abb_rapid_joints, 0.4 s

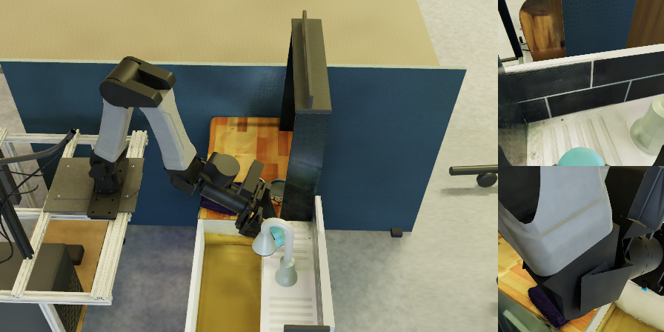R joints -18 109 33 53 -3 -1, 414 -128 132, 89 -24 -38, -26 -97 0, 45. Camera 379 -948 1184, -2 70 -71, 100 3 0
MoveAbsJ [-18.3,109.4,33.4,53.4,-3.1,-1.3], vmax, fine, tool0;
g_MoveTo 44.6;

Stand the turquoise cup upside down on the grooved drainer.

MoveAbsJ [-19.0,113.7,34.6,60.0,-4.0,-1.4], vmax, fine, tool0;
g_MoveTo 38.4;
